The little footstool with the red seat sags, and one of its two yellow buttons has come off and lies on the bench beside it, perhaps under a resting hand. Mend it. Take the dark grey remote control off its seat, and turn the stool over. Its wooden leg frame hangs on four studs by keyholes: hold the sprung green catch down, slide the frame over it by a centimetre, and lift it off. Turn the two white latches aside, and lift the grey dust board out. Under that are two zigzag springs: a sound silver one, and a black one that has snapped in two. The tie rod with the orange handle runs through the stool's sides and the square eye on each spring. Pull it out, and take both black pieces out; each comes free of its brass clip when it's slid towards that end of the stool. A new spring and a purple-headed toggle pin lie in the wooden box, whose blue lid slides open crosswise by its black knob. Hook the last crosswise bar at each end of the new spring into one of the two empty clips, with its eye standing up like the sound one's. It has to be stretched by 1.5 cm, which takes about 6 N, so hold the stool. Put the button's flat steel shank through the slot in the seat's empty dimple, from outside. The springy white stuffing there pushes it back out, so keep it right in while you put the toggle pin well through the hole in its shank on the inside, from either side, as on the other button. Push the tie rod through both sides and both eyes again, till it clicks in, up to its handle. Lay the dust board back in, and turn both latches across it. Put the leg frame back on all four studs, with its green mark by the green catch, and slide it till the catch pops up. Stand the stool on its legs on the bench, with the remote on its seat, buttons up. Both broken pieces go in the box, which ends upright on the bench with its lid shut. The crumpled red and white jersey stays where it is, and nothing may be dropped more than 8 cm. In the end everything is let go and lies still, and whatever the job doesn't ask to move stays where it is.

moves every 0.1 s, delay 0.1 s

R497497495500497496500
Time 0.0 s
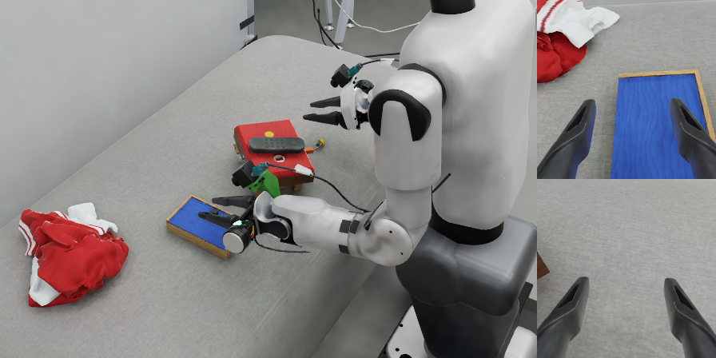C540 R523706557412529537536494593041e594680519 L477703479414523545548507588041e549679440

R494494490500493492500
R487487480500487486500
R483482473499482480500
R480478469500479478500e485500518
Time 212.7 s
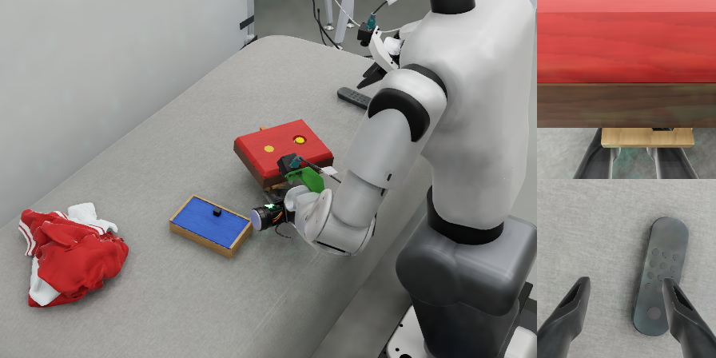C540 R552706584446579529539493592040e612655555 L503719508453534582587504548014e529676441

R502509519485511487500 L499505502
R500506514489508491500
R500503507494504495500
R498500502
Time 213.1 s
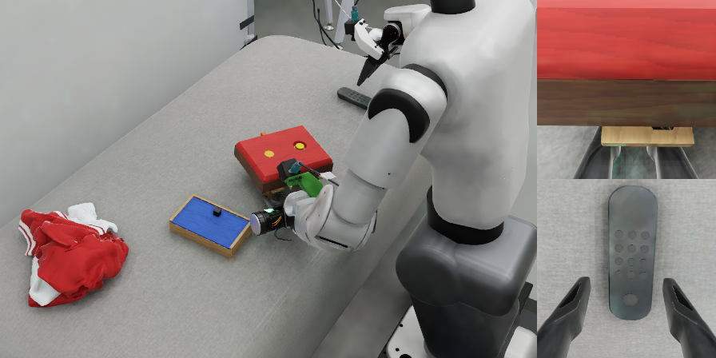C540 R553709591466592518553503585040e603657558 L503721508453534582588505548014e529677444

hold
hold
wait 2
L500501500
L500503500
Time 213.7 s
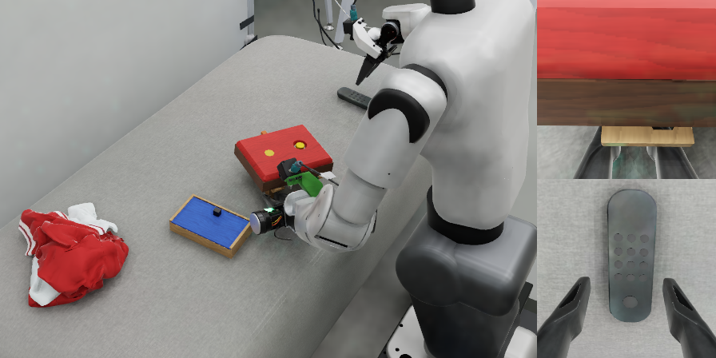C540 R553710591466592517553503585040e602657558 L503721508453533582588505548014e529677444

L500503500
hold
L500502501
L500503501
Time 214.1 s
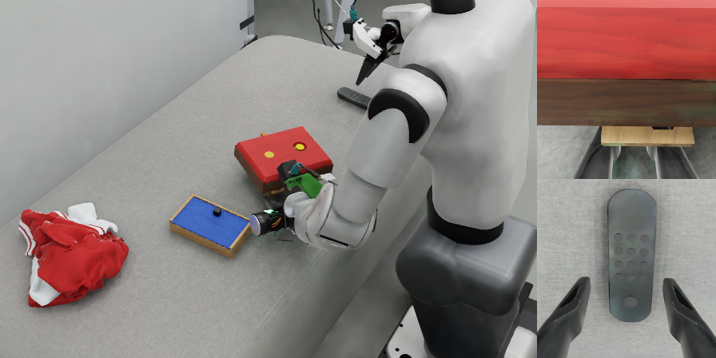C540 R553710591466593517553503585040e602657558 L503722508453533582588505548014e530677445

L500503500
L500502500
L500503500
L499504499
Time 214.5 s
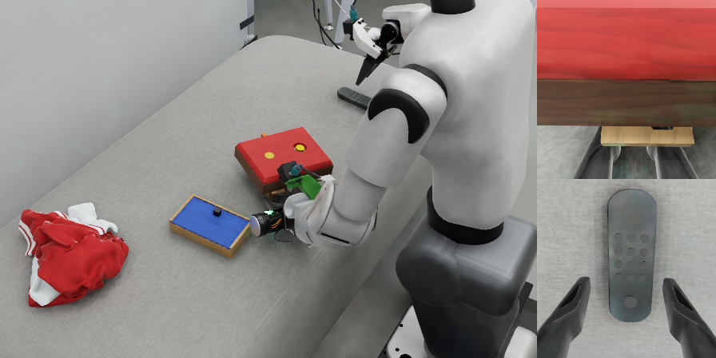C540 R553710591466593517553503585040e602657558 L503723509453532582588505548014e530677446

L499504499
L500503499
L500504499
L499505499
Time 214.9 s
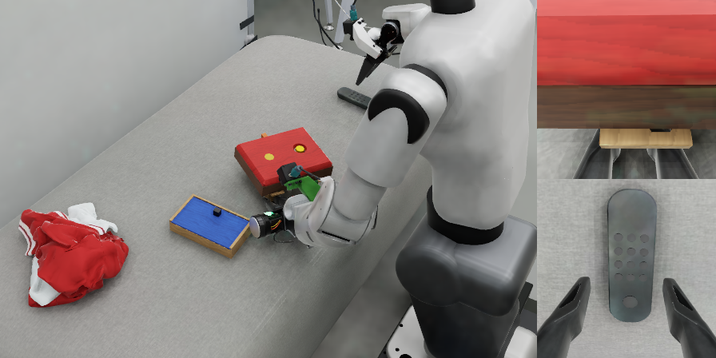C540 R553710591466593517553503585040e602657558 L503723509454532583588505547014e530677447

L500500500500500500490
L500500500
hold
hold
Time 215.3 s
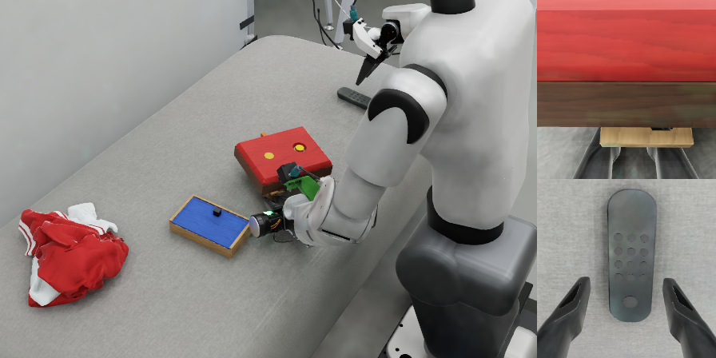C540 R553710591466593517553503585040e602657558 L503723509453531583588505547014e530677448

hold
R500505500 L500501499500500500516
R501511500 L500501499500500500516
R501520499 L500501500500500500512
R501526499500500499500
